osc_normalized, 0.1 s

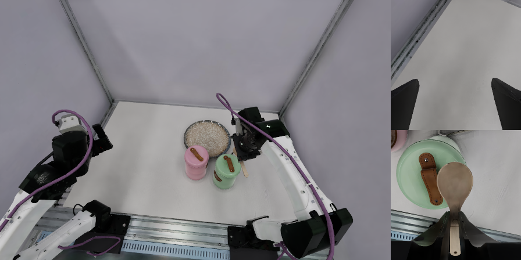R 243 -230 232, 35 7 -94, 28 -96 4, 11. L 226 337 297, 85 41 -32, 45 -89 7, 89. Camera -113 -68 834, 62 4 -78, 9 -100 2

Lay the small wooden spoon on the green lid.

[0.001, -0.002, 0.001, -0.003, -0.002, -0.005, 1.00, 0.000, 0.000, 0.000, 0.000, 0.000, 0.000, -1.00]
